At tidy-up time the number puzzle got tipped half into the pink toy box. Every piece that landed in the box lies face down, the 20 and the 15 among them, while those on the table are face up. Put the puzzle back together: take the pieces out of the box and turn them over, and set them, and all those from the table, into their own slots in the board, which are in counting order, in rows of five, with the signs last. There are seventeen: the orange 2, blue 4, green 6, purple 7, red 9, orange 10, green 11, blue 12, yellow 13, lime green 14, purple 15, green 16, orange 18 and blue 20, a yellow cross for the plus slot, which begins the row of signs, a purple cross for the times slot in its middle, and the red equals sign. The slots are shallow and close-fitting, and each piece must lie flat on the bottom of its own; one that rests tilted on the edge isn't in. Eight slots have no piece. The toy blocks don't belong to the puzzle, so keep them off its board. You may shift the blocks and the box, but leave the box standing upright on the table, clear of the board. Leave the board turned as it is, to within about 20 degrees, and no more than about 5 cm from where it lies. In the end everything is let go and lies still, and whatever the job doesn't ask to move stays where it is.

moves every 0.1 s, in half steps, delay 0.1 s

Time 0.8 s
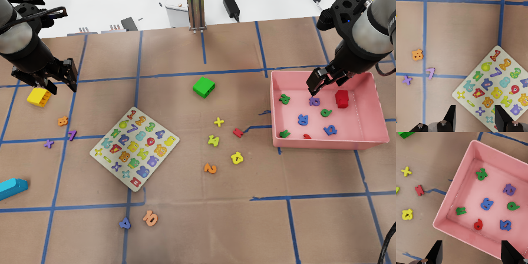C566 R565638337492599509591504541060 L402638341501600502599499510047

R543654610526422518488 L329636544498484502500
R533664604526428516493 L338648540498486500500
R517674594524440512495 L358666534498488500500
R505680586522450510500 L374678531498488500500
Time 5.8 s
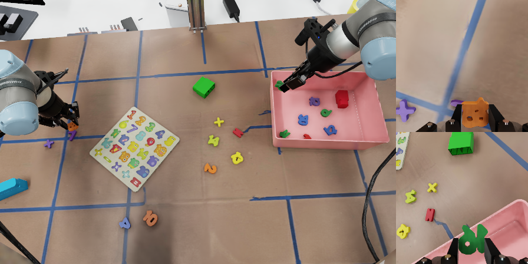C566 R551668358447585494550536579031 L379695343500600499592500540033

R361408420415502573490 L633494424500456500490
R357420420413500575490 L633496424500456500490
R355428420413498575490 L635498424500456500490
R353434420411496573490 L635500424500456502490
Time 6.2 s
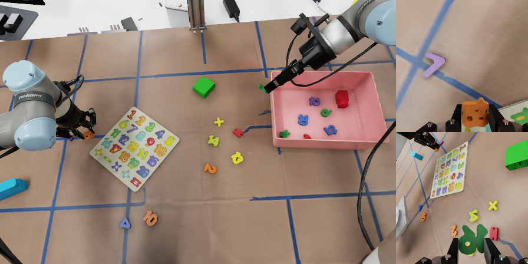C566 R534657348425558469533574559031 L395694334500600499583500556033

R353436420413494571490 L633504424502456502490
R351438420413494571490 L629508425502456502490
R349438420417492567490 L617512431502460500490
R349440420421490563490 L607514437502464500490
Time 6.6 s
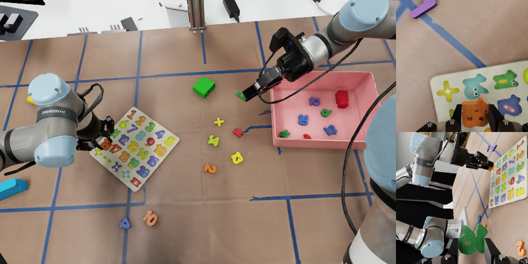C566 R516649337414518452505596528031 L411695325500600499571500570033

R361446426435492551490 L587520449500470500490
R373454433448492541490 L572524459500476500490
R401466449464494528490 L548524473500484500490
R422476461478496516490 L532524482502490500490
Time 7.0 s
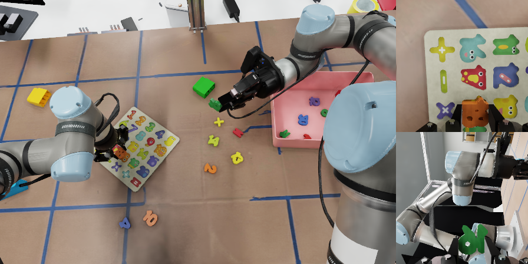C566 R500642328416484448481598500031 L422697318500600499561500579033

R448486475488498508490 L518518490
R468494486494500504490 L508512494
R482498492 L504508498
R490502496 L502504498
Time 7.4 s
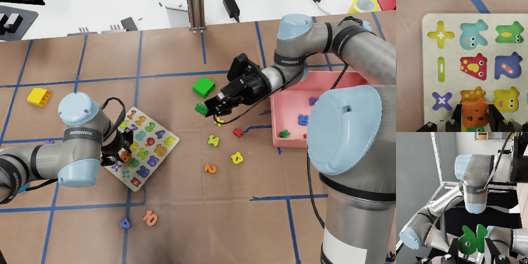C566 R493639324418476449476597493031 L425700317500600500559500581033

R494502498
R496504498
R496504498
hold
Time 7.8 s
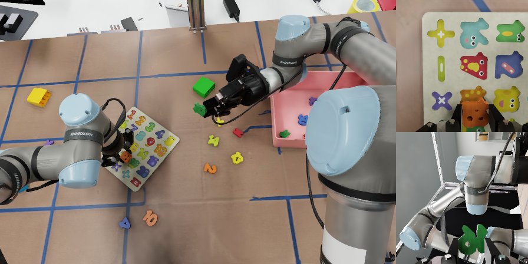C566 R492639324418475449476597492031 L425700317500600500559500581033

hold
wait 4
L496492502
L492484504
L486494508
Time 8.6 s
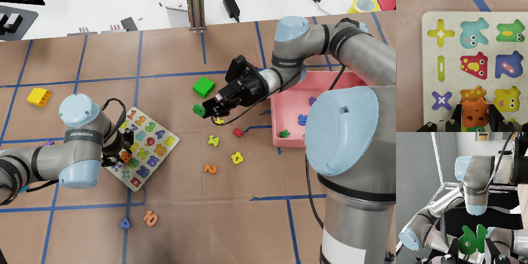C566 R492640324418475449476597492031 L425700316500600500559500581033

L480504512
L484508510
L488508508
L492506506
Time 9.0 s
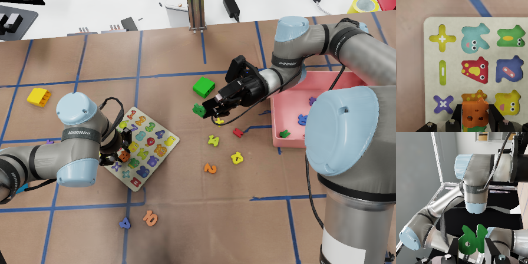C566 R492640324418475449476597492031 L424700317500600500559500581033

L496502504
L496500504
hold
hold
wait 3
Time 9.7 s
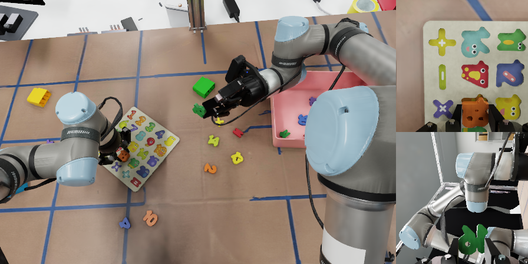C566 R492640324418475449476597492031 L423700318500600500559500581033

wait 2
L500506498
L500512498
L500512498
L500512498
L500510498
L500506498
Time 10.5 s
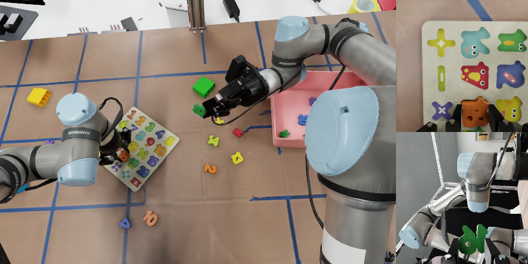C566 R492640324418475449476597492031 L423701318500600500559500581033

L500506498
L500504498
L500504498
L500504498
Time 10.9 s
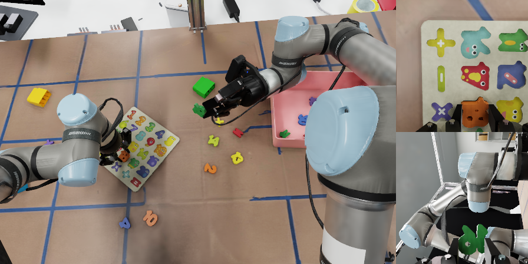C566 R492639324418475449476597492031 L423702318500600500559500581033

hold
L500504500
hold
hold
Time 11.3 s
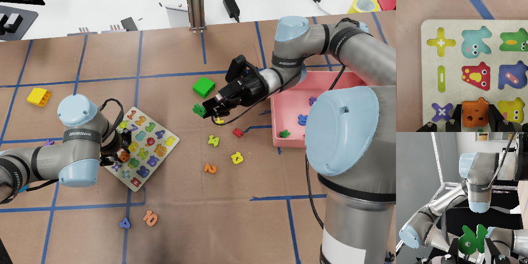C566 R492639324418475449476597492031 L423703318500600500559500581033

hold
hold
L500500500498502500514
L500500500498502500506
L500498500498502500506
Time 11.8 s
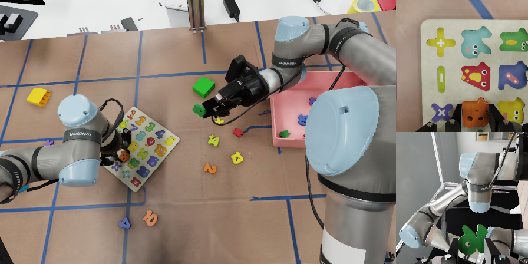C566 R492639324418475449476597492031 L423703318500600500559500581033

L500498500500500500506
L502484500500500500505
L502470502
L514434500508512494509
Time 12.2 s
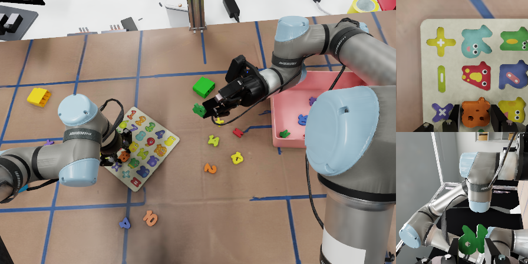C566 R492639324418475449476597492031 L423703318500600500559500581038

L528402498516526490509
L552374495532550482509
L574358489546568477509
L592356487560584475500
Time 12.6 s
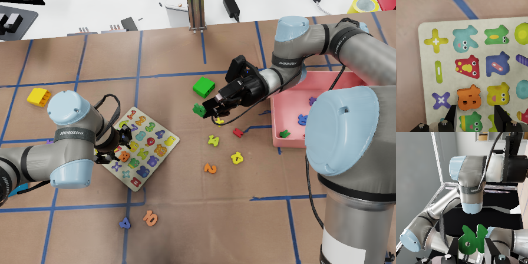C566 R492639324418475449476597492031 L425695318503600504564495577046

L602356487572594475500
L610362485582598481500
L614368483588600485500
L616374481596598493500
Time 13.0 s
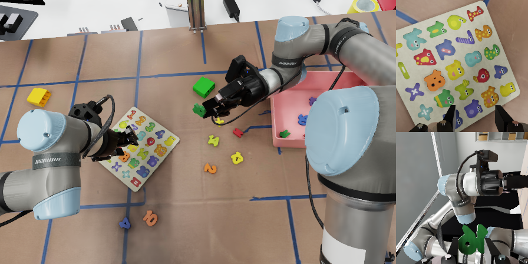C566 R492639324418475449476597492031 L438676316521594528586468540048

L618376479602594499500
L618380479608588507500
L620380479612584511500
L622382481616576517500
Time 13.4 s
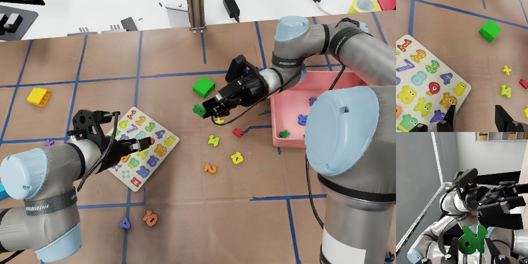C566 R492639324418475449476597492031 L452661315539576552591461488048

L626384483620570521500
L628390487620560525500
L630394491620552529500
L624410503606538527500
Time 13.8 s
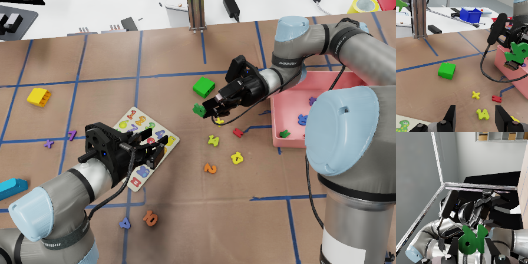C566 R492639324418475449476597492031 L466648314552549569584485447048

L618428515592530523500
L594452525566518517500
L572472529542512510500
L548486523524506504500
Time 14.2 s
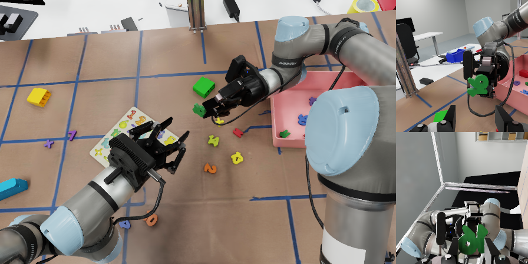C566 R492639324418475449476597492031 L480639316559526576575516436048

L528494516512502502500
L516498510506502500500
L508498504
L504498502
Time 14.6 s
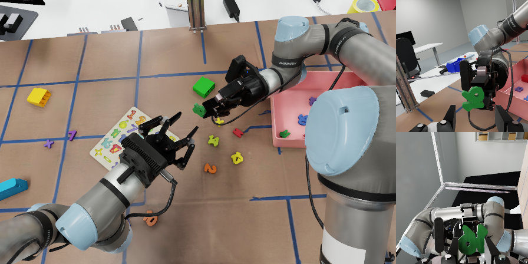C566 R492639324418475449476597492031 L484638318560522577574522436048

hold
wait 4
L512504516498498498500
L524506530
L530510542
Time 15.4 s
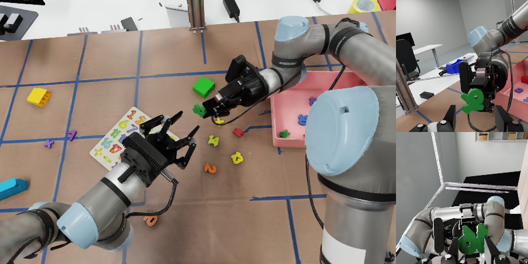C566 R492639324418475449476597492031 L485637318560521577574522436048

L535512548498498496500
L528510540
L520508528
L512506518
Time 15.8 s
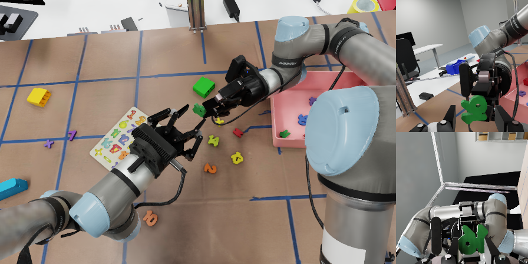C566 R492639324418475449476597492031 L489638323560521577574521437048

L506504510
L502502504498500500460
L500502502498500500460
L500502500498500500460
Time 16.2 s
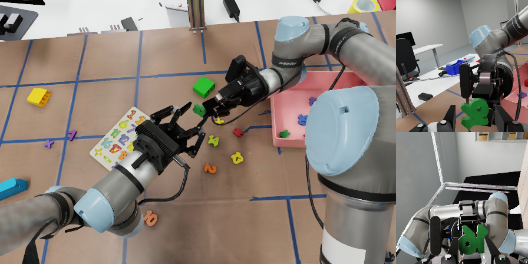C566 R492639324418475449476597492031 L490639325560520577575520437048

hold
L498498500500500500464
L500498498500500500467
L500498498500500500467
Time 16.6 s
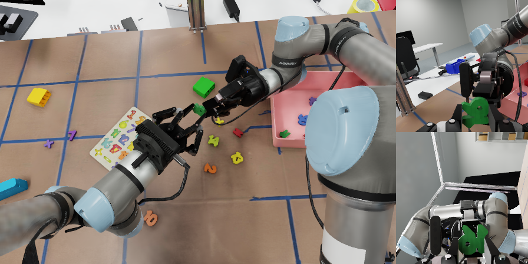C566 R492639324418475449476597492031 L490639325560521577575520437033

R500500500500500500514 L500498498500500500467
R500500500500500500507
R502500500500500500507
R502500500500500500507
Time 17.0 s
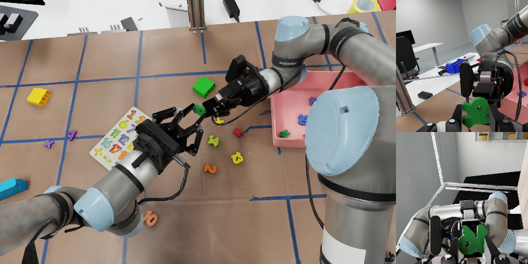C566 R492639324418475449476597492031 L490639325560521577575520436033

R512502506500500500507 L492496488
R520506512 L482496480
R550516525514502496500 L450502471500502516490
R576526533528502494500 L420508465498506532490
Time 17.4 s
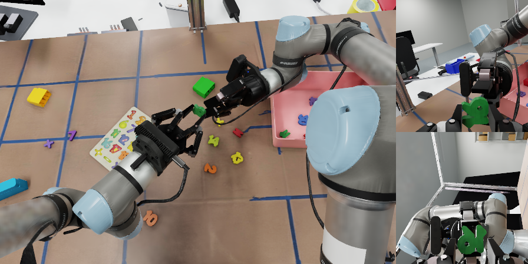C566 R493640324417476449476597493038 L489639324560521577575520436033

R604540537554504489500 L388526473493512556490
R624546539576504485500 L364538480489518574490
R636554538594502481500 L352552492485526586490
R642558536606498479500 L344558498483532592490
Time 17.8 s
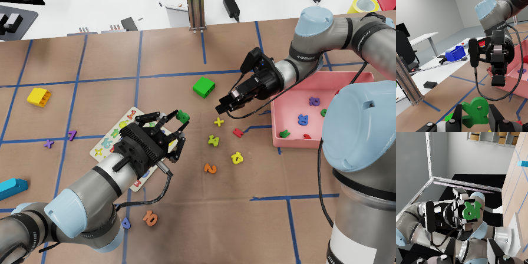C566 R504644328416489447479597512038 L478641321557535574567533433033

R642560534614490477500 L340566506481542596490
R642560532618484477500 L336568510477548598490
R640560530618476475500 L334570514475556598490
R640558530618468473500 L332572518471562596490
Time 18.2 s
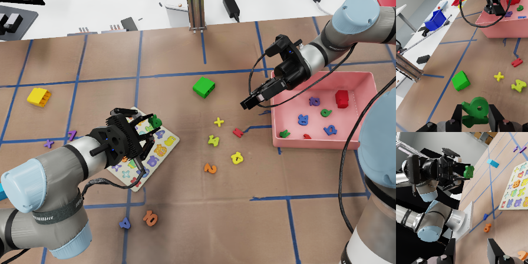C566 R520651332418521447486583554038 L459649322548562562539549422033

R638560528614460471500 L332576518467568592490
R636564526612452471500 L332580520463572588490
R634570524606444469500 L334590520459576582490
R632578522602438465500 L336602520457576578490
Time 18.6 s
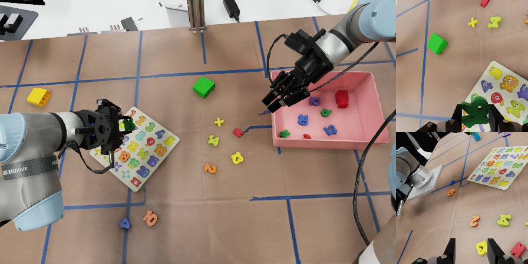C566 R536658335430554454482550585038 L439658325532585542497546411033

R626592517596432463500 L344618520455576567490
R620606515590428461500 L350632520453574561490
R602626507578430461500 L368652518455566549490
R584642501568434463500 L384666517460558542490
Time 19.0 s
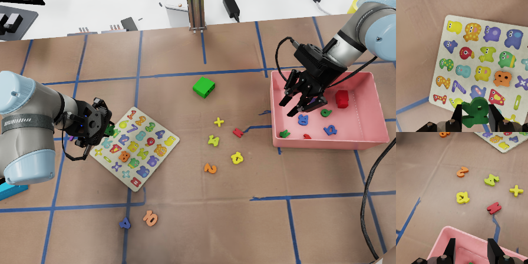C566 R552670337451580466462516591038 L420671328514597518458522412033

R552640493550448471500 L414662513468544530490
R528634486534462476500 L438654509478530520490
R510606484520476484500 L462624508486518512490
R500584486512486490500 L478596504492510506490
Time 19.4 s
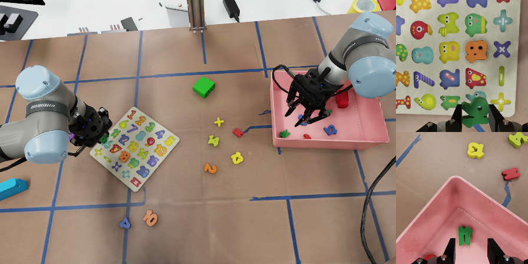C566 R559686337469592477443501582038 L408690329502600503439503421033

R498556488506492494500 L486564502496506504490
R498534492 L492540500
R498520494 L496524498
R498510496 L496514498
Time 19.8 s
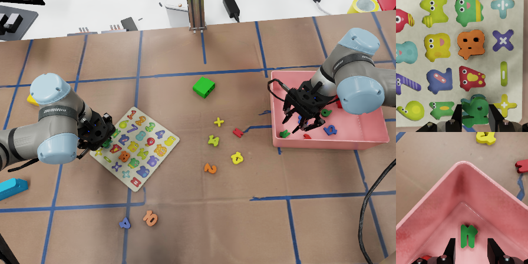C566 R559694336473594480440500580038 L407699330500600500436500423033

R500506498 L498508498
R500504498 L498504500
hold
hold
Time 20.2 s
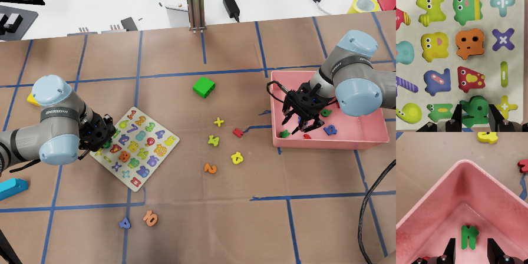C566 R559695335473594480439500580038 L406700330499600500436500423033

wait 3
R494516496 L502500502500498500490
R490532494 L502502502500494500490
R486544490 L502504502
R484550490500502502500 L502508502
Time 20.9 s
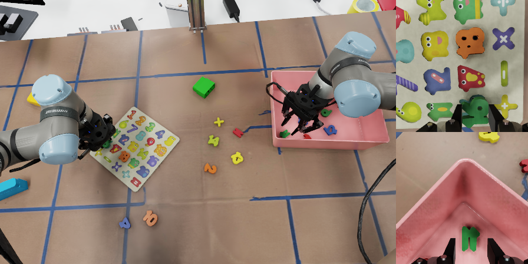C566 R559696335474594479439500579038 L406700330499600500437500422033

R486542492 L502508502
R488530494 L502508502
R492518496 L502506500
R494510498 L502506500
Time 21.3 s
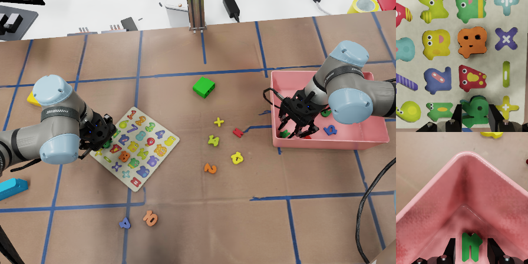C566 R557701334473594479440500580038 L406701330500600500438499421033

R496504500500500500462 L502504500
R496502500500500500462 L502506500
R498500500500500500462 L502506498
L502506498
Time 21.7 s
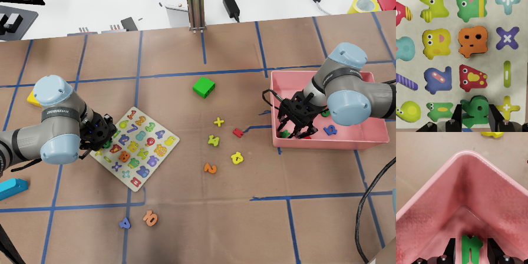C566 R557702333473594479440500580035 L406701330499600500438500421033

R500498500500500500469 L502506498
R500498500500500500476 L502506498
R500498500500500500476 L502504498
R500500500500500500476 L502504498
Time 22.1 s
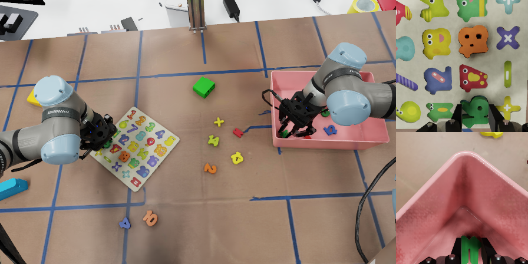C566 R557702333473594479440500580024 L406702331499600500438500421033

L502504498
L502504498
L502502498
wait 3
R500486500
R500472500 L502500500
R498432500498502502490
R496396502 L502500500498498500490
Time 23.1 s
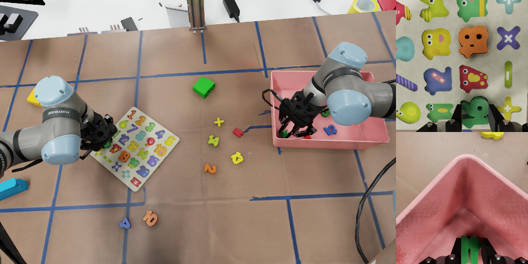C566 R557702333473594479440500580024 L406702331499600500438500421033

R486352502492512506490 L500500498
R476320502486518512490
R456304499472532520490 L500500498500502500490
R440298497462544526490 L502500498500506500490
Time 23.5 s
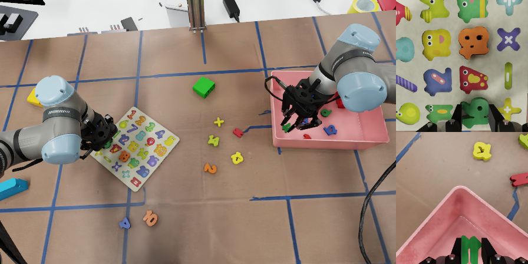C566 R555686333470593477443502582024 L406702330499600499439499421033

R418312497444556531490
R402328495430564535490
R388358497414568537490 L500500498500500500490
R380384497402570539490 L498500498500496500490
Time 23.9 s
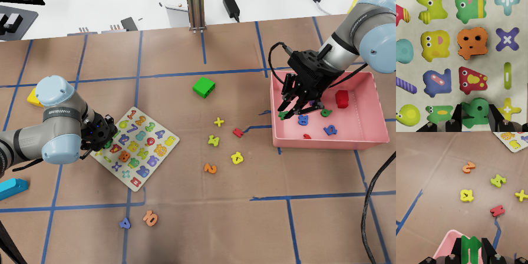C566 R546663333453582467460514591024 L406702330499600499437499422033

R376412499392566537490
R372432501384562535490 L498500500502498500490
R370446501378554531490 L500500502
R368456500374546529490
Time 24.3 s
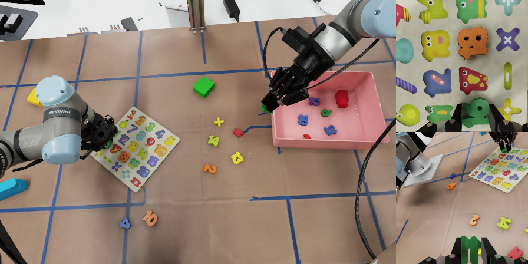C566 R531651332430554453480548585024 L407702330499600499438499422033

R364462498370536527490
R362464496368526526490
R358464492370516525490
R354464488372506523490
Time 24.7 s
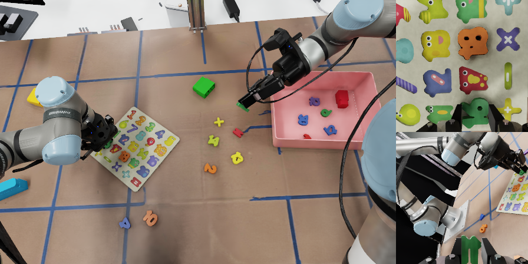C566 R516647331418522446484580557024 L406702330499600500438499422033

R362466482390500519490
R370468477408496517490
R396474477436496511490
R418480477460496508490
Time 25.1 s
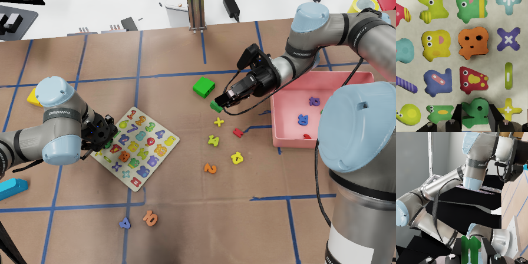C566 R498641329417483447476597508024 L407702330499600500438500422033

R446488483478498504490
R468494490490498502490
R482498494
R492500498
